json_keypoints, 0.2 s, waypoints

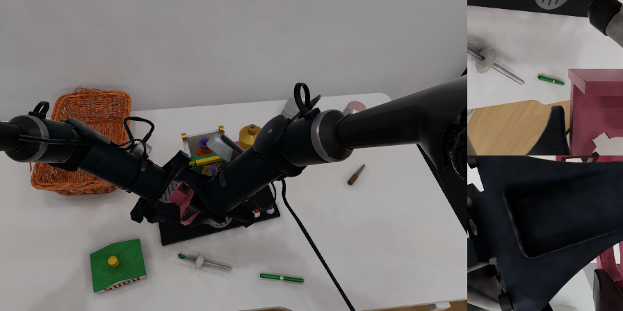R 275 37 180, 1 63 -78, -35 -73 -59, 10. L 315 40 155, -12 -68 -72, 46 -69 56, 68. Camera 8 -5 695, 60 -7 -80, -11 -99 0
{"right": {"points": [274.0, -38.3, 273.7, 280.1, 47.9, 189.0, 269.7, 26.2, 171.5]}, "left": {"points": [329.6, 121.6, 241.7, 335.0, 9.9, 179.7, 294.2, 70.4, 130.1]}}

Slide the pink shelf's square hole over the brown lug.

{"right": {"points": [274.0, -38.3, 273.7, 278.4, 44.3, 186.2, 271.5, 29.8, 174.4]}, "left": {"points": [329.6, 121.7, 241.6, 334.4, 11.0, 178.9, 295.1, 69.2, 130.9]}}
